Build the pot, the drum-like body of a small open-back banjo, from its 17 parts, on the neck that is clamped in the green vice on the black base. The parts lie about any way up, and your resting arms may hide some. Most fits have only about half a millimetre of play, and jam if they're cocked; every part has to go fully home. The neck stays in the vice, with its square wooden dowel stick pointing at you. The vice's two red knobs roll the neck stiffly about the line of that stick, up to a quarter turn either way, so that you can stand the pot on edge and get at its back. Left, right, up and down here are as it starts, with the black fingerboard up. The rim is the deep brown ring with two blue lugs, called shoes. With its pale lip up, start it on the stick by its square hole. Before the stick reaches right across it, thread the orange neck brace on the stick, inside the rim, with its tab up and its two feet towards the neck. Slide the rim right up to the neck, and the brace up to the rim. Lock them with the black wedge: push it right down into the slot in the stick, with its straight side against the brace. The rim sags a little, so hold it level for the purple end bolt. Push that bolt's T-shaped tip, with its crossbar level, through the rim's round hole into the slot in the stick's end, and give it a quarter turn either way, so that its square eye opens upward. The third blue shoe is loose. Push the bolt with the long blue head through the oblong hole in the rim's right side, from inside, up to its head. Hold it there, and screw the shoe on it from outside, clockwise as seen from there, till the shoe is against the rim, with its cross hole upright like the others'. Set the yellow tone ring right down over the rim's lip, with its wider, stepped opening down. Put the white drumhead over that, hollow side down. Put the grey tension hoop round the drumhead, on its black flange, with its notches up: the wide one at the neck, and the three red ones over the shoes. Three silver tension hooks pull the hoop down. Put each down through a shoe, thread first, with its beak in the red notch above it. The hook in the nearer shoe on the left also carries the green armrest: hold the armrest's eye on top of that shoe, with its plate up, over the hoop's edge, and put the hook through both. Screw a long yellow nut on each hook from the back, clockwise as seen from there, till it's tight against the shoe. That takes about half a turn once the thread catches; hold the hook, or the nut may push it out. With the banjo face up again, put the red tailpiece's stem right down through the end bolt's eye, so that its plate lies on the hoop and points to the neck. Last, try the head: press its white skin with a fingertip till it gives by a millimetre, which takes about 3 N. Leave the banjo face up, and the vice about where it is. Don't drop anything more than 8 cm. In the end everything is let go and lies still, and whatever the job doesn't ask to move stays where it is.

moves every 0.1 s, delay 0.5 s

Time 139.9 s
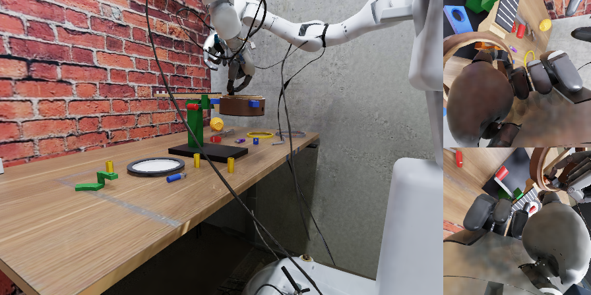C512 R498474502541586468587453485023e595442531 L508497479449574543560495580010e511445356

L499502499
L499502499
L499502499
L499502499
L499501499
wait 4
L499503499501500501493
L499505499
L499507499
L499507499500499501493
L499507499
L500507499500499502493
L499507500
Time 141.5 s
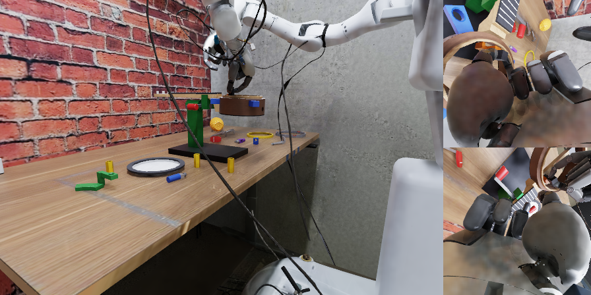C512 R498474502541586468587453485023e595442531 L508498479449574543560495580010e511446355

L499508499501500502493
L499507499
L500507499
L500507499500499501493
